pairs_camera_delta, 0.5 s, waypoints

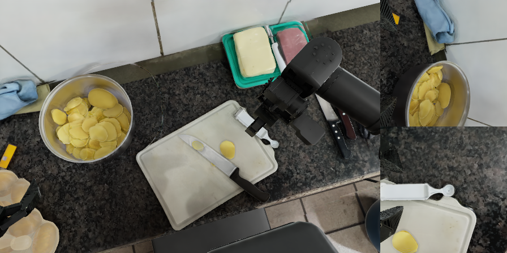R 206 -12 916, 0 21 98, -68 71 -16, 56. L -427 114 774, 10 -63 77, 99 12 -3, 95. Camera 958, 0 -22 -98

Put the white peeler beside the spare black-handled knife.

R: position x=-2 y=+10 z=+41 rotation rx=+0.0 ry=-0.3 rz=-0.5 grip=-1
